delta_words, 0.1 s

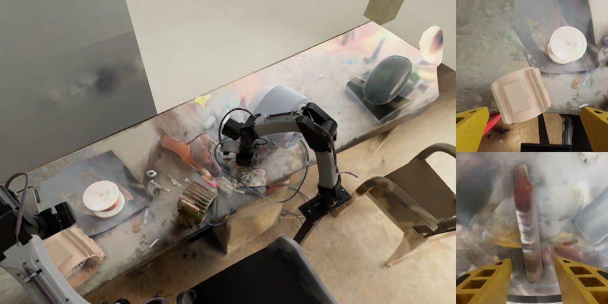R 82 1008 665, -4 99 13, 15 -12 98, 44. L -465 724 263, -26 88 39, 84 1 54, 94. Camera 1037, 1 82 57, 100 -2 0

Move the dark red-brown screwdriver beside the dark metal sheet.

R right 5 down 15 near 1 tipnear 1 tipright 1 close 1 L right 0 tipaway 0
